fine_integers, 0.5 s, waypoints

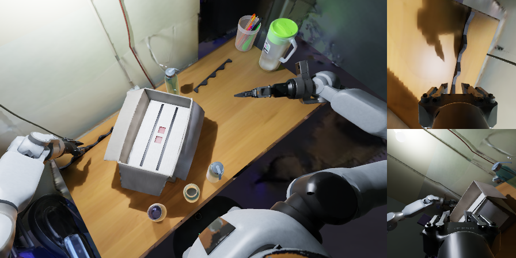R 354 -363 342, 60 78 -16, 32 -42 -85, 32. L 686 218 82, 25 -25 -94, 95 26 18, 31. Camera 147 11 963, 30 -25 -92, -63 -77 0
35380,-36342,34184,-18120,1025,-8653,3191,68604,21847,8182,17210,21877,-615,3108

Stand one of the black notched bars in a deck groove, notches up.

35383,-36336,34205,-18103,1017,-8661,3258,69995,23400,6320,18963,20942,-744,3192
